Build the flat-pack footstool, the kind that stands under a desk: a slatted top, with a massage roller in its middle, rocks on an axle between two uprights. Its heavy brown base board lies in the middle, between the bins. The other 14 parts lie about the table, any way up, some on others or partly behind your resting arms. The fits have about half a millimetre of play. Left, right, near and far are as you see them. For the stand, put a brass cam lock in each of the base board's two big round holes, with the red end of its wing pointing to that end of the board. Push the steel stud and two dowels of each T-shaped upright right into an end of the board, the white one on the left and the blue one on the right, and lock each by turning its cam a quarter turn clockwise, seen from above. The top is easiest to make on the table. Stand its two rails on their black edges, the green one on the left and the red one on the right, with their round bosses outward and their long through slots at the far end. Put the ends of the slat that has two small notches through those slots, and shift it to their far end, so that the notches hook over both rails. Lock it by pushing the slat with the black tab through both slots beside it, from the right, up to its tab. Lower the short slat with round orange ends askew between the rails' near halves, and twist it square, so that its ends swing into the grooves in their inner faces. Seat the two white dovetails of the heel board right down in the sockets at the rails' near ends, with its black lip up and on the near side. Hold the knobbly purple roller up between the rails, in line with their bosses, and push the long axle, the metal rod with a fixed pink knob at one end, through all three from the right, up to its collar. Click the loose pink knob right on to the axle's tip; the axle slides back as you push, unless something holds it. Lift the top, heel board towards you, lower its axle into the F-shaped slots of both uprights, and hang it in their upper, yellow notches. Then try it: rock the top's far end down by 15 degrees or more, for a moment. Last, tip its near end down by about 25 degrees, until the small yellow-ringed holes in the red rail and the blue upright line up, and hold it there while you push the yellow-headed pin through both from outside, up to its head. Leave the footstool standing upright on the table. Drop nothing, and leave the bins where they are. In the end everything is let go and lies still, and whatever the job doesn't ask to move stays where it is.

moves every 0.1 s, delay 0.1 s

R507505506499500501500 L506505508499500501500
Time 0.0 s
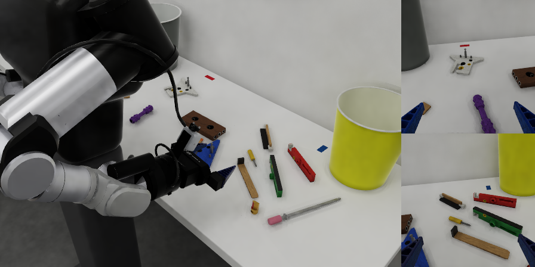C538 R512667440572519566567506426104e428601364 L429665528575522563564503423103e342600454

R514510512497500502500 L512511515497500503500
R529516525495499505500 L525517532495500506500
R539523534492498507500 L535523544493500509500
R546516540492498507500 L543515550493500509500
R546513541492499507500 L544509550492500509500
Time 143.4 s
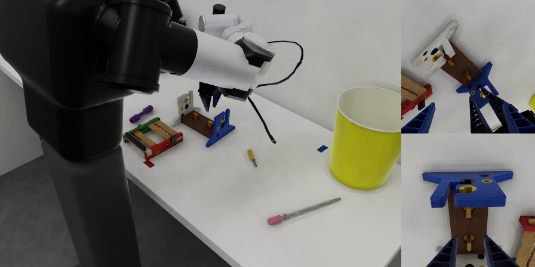C538 R507683512496600503431500427025e523604443 L491658533535593487593467516078e403606547

R498514502497500498495
R502506501
R502502500
hold
hold
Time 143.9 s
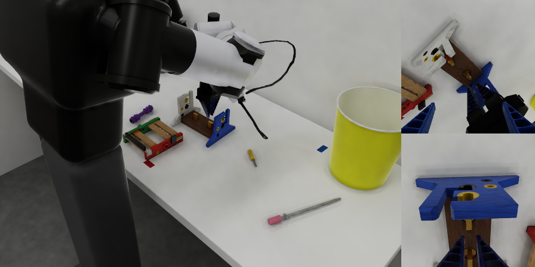C538 R507689512499600500431499428015e519606447 L491658533535593487593467516078e403606547

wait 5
R501506500
R501512500
R500510499
R500508498
R500508499
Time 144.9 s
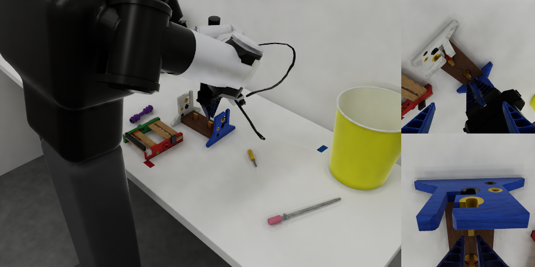C538 R507692513500600500431500427015e518607447 L491658533535593487593467516078e403606547

R499509499
R499508499
R500506499
R500506499
R500507499
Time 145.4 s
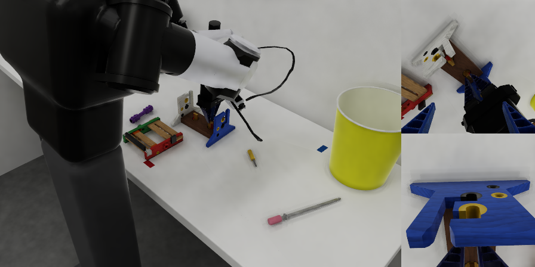C538 R507695513500600500431500427015e517608448 L491658533535593487593467516078e403606547

R500506498
R500503499500500500486
R499502500500500500486
R500501500500500500495
R500501500500500500494
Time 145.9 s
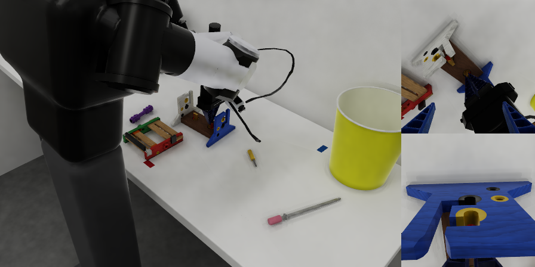C538 R507697513500600500431499427007e516608448 L491658533535593487593467516078e403606547

R500501500500500500494
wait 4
R500501500500506500494
R500501500500511500494
R500501500500520500494
R500501500500529500494
R500501500501531500494
R500501500501530500494
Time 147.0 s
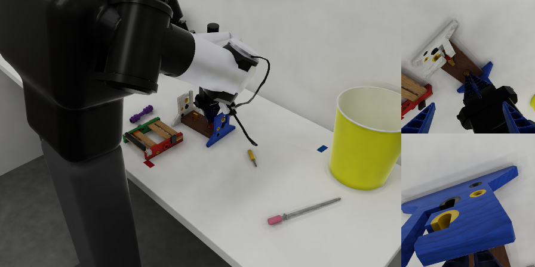C538 R507697513500600499410499457007e516610447 L491658533535593487593467516078e403606547

R500501500500530500494
R500501500500530500494
R500501499500530500494
R500501499500530500494
R500501500500530500494
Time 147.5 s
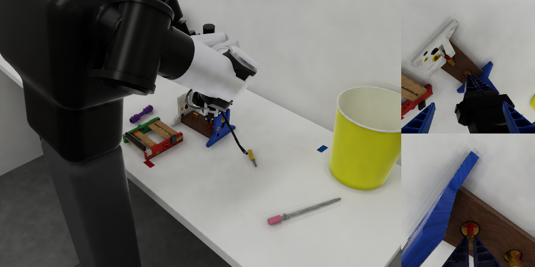C538 R507697513500600500401500514007e514613445 L491658533535593487593467516078e403606547

R500501499500530500494
R500501499500526500494
R500501499500521500494
R500501499500519500494
R500501499500518500494
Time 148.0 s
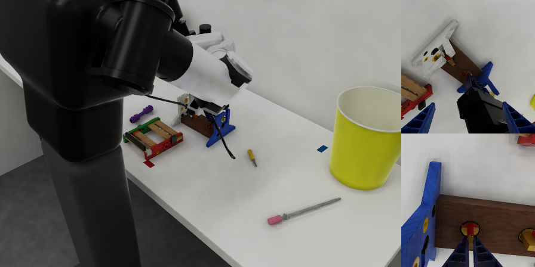C538 R507697513500600500419500558007e512616445 L491658533535593487593467516078e403606547

R500501499500512500494
R500501500500507500494
R500501500500504500494
hold
hold
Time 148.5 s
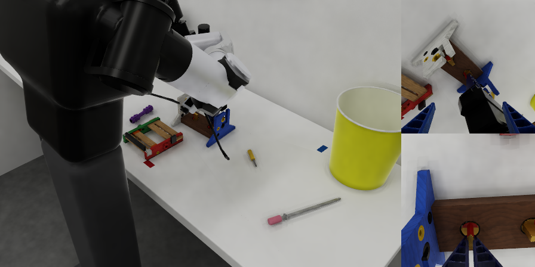C538 R507697513500600500429500571007e510617445 L491658533535593487593467516078e403606547

hold
R500501499500501501514 L498501501500495503460
R500501499500501501506 L496502502500490505460
L495502502500482510460
L492503502500475514468
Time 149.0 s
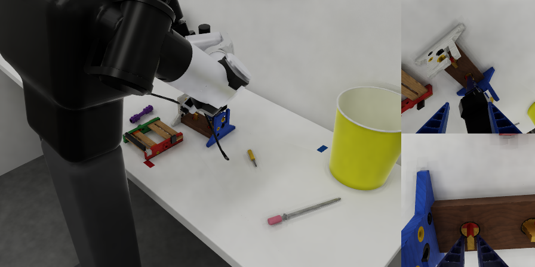C538 R507697513500600500430500571014e510617445 L490658534530595491592474528039e405605547

R500489500 L493503502501474515481
R500478500 L492504503501474516493e525486501
R500465502e503498499 L494503503500478513500e520482503
R500457502e504496501 L494502504501483510500
R507458498502501499500 L496502502501489507500
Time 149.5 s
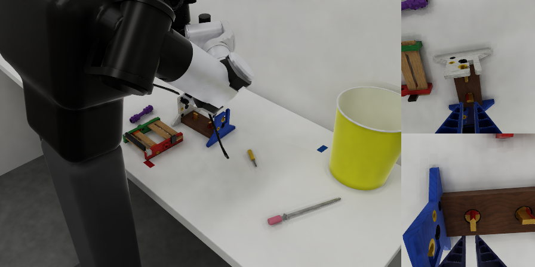C538 R507687512500600499430501572013e513616444 L485660536506600500574496567014e416601547

R517461493502502498500 L499501500500493504500
R534477477502504496520 L504506496500496502500e506488503
R546489466503506494520 L510511490e508488502
R547501453502508494511 L517521483
R540504451503507495500e509516446 L524530473
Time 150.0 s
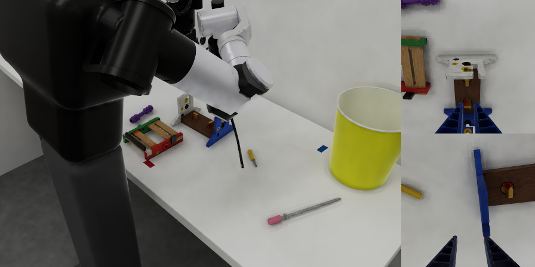C538 R523674501507600502436502577032e521614432 L487664533500600500568500574014e422598546

R534509446503507495500e500519441 L520539476
R529511443504508496500 L514544484
R523511441504507496500 L505542492
R520511439503506495500 L500535497
R514512438503506496500e472510435 L499523501
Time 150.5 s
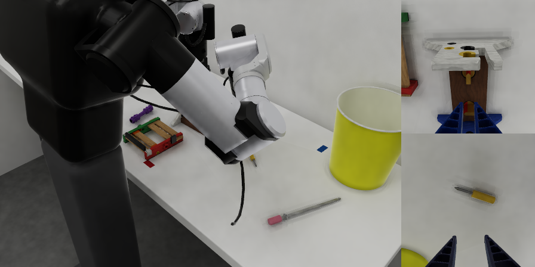C538 R540679471516598507447503585032e521619400 L495683524500600500568500573014e430606538

R511513437503506496500e461510437 L499515499
R506516436503507497500 L500507499
R505516435502506496500 L499503499
R502518435502505497500e446492446
R500520435502505497500e438492454
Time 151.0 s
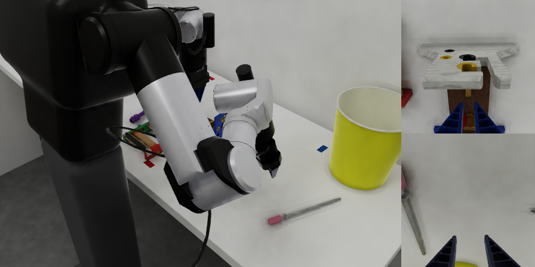C538 R545687439525596511456501590032e505618368 L495688525500600500568500574014e429608536

R498518445502506498500
R497515455501503499500
R498511471501502499500
R499508480e483498494
R500503493e490502500
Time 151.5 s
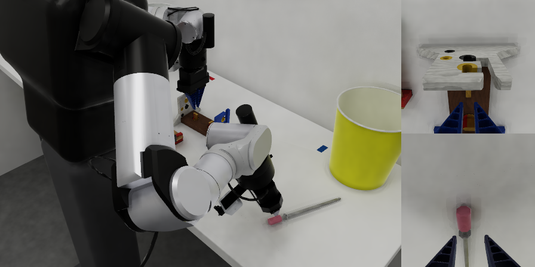C538 R544694417529595512462500592032e485612353 L495688525500600500568500574014e429608536

R500500497
hold
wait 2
L500507500
L500512500
L498510500
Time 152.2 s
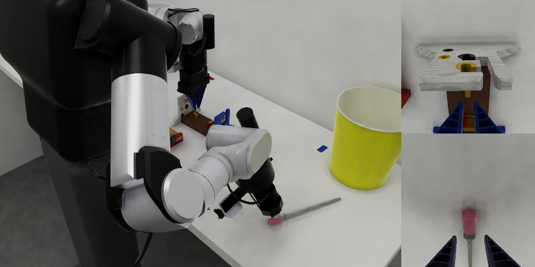C538 R544695416529595512462500593032e483612353 L495690524500600500568500573014e429608536

L499508500
L500509500
L499509501
L499507501
L499505501
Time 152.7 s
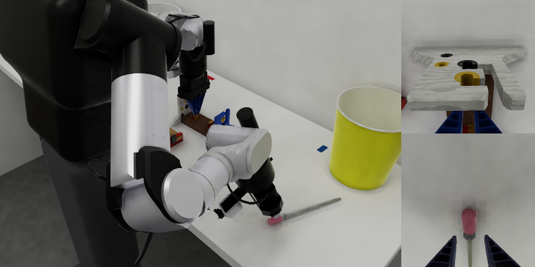C538 R544695416529595512462500593032e483612353 L495694524500600500568500573014e430610534

L499505500
L499506501
L499506500
L499504501500500500486
L499502501500500500486
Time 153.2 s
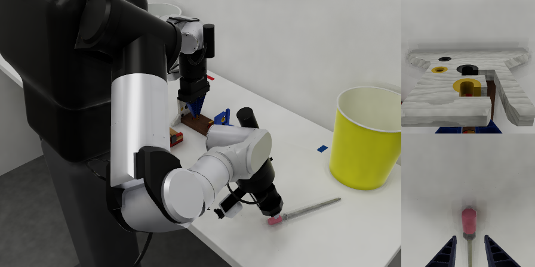C538 R544695416529595512462500593032e483612353 L495697524500600500568500573010e430611534

L499501501500500500495
L499500501500500500494
L499500501500500500494
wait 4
L499501500500505500494
L499501500500511500494
L499500500500521500494
L499500501501528501494
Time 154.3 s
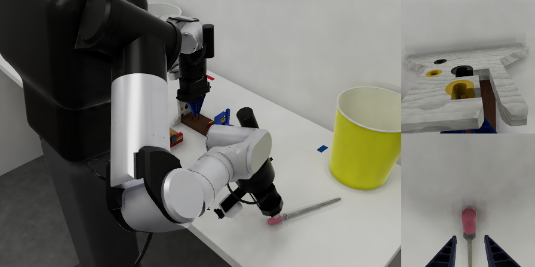C538 R544695416529595512462500593032e483612353 L495697524501600500578499563007e430611534

L499501501501530501494
L500501501501530500494
L500500501500529500494
L499500501500530500494
L500500501501530500494
